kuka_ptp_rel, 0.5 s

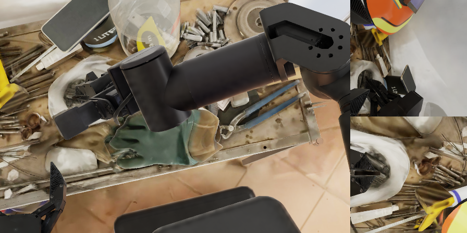R joints 94 -173 -73 -98 -49 48 3, 416 180 45, 30 46 -84, 88 21 42, 7. L joints 74 22 21 -148 24 -5 2, 286 290 175, 95 -12 -27, -14 -99 -4, 103. Camera 167 27 1034, 16 -3 -99, -21 -98 0

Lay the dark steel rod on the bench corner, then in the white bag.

R: PTP_REL {A1 -0.48, A2 0.80, A3 -0.54, A4 -1.54, A5 -0.63, A6 0.84, A7 -0.11}
R: GRIP(22.8)
